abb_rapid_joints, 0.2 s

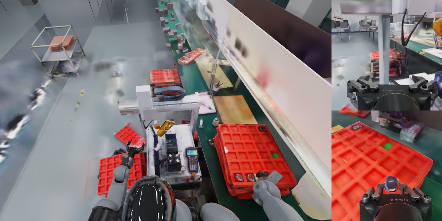R joints -29 -51 -37 135 137 -2 32, 260 -608 322, 48 -50 -72, -72 -69 0, 38. L joints 85 -78 -34 -117 -11 26 6, 540 215 192, 95 -16 -26, -17 -99 0, 102. Camera -61 -50 1282, 64 4 -76, 3 -100 -2
T_ROB_R: MoveAbsJ [-29.2,-50.6,-37.0,135.2,137.4,-1.6,31.9], vmax, fine, tool0;
T_ROB_R: g_MoveTo 37.6;
T_ROB_L: MoveAbsJ [85.1,-77.8,-34.1,-117.1,-10.9,26.1,5.5], vmax, fine, tool0;
T_ROB_L: g_MoveTo 101.8;

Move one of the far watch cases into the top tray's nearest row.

T_ROB_R: MoveAbsJ [-28.7,-51.9,-42.4,135.0,131.8,-1.2,26.2], vmax, fine, tool0;
T_ROB_R: g_MoveTo 21.7;
